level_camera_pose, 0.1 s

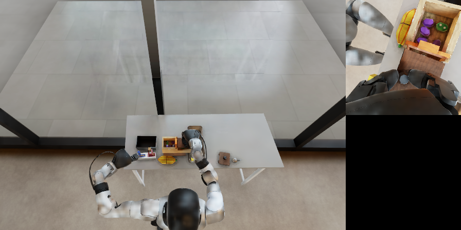R 62 1062 464, -28 92 -27, -34 16 92, 14, tips -18 89 121, -17 111 114, -53 60 56. L -242 1029 351, 13 95 29, 86 -25 44, 46, tips 4 55 129, 5 110 133, 42 40 58. Camera 1204, -1 85 53, 100 1 0
R515765366472592473466516592014t500500500i500500500m500500500 L440757338513595529586475544046t500500500i500500500m500500500

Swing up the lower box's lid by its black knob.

R515761370471589465465525591000 L440757338513595529586475544044t500499500
